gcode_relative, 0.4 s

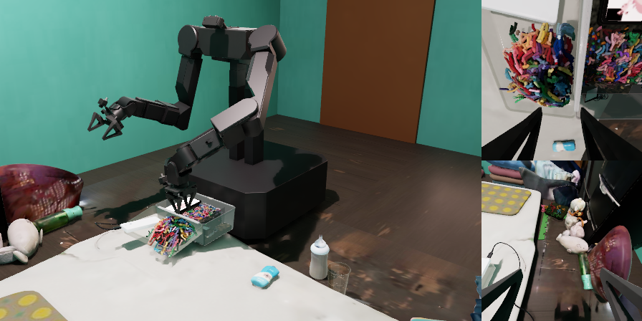R 605 -277 367, 84 -10 -54, -1 -99 16, 99. L 568 167 158, -3 2 -100, -100 -3 3, 49. Base. Camera 1583 1299 892, -72 -60 -34, -64 77 0

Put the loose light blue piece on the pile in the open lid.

T2 G91 G1 X2.3 Y4.6 Z37.6 A-0.3 B-0.7 C-0.6 S50.3
